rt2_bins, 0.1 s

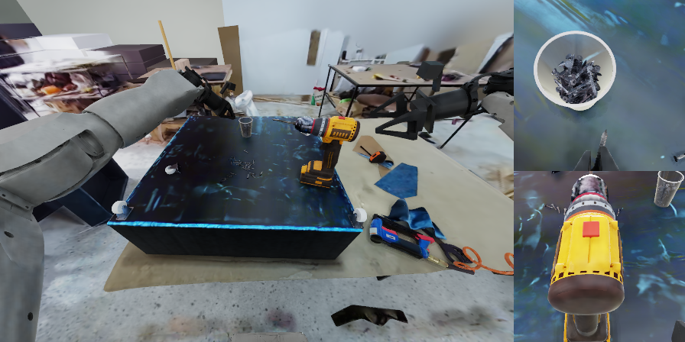R 550 -259 249, 31 85 -44, 94 -34 0, 89. L 841 167 130, 33 -57 -75, -84 -54 4, 6. Base. Head 0 43. Camera 157 62 450, 72 0 -69, -1 -100 -1

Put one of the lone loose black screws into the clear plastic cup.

0 128 128 128 128 128 128 1 132 126 124 131 129 128 255 128 128 128 128 128
